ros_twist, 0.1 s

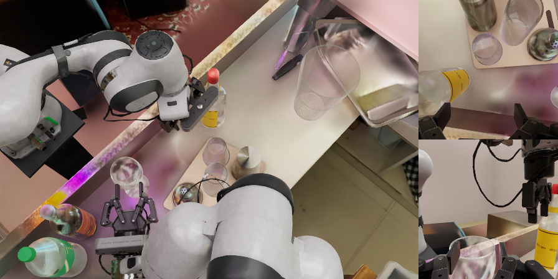R 10 38 201, 72 70 -2, 70 -72 4, 57. L 250 54 203, 7 -11 -99, -100 -1 -7, 86. Camera -26 -257 1213, 25 21 -95, 64 -77 0

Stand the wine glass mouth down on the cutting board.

right_twist: {linear: {x: -0.003, y: -0.005, z: -0.067}, angular: {x: 0.17, y: 0.07, z: 0.12}}
right_gripper: {position: 0.056}
left_twist: {linear: {x: 0.062, y: 0.093, z: 0.065}, angular: {x: -0.14, y: 0.00, z: 0.35}}
left_gripper: {position: 0.086}
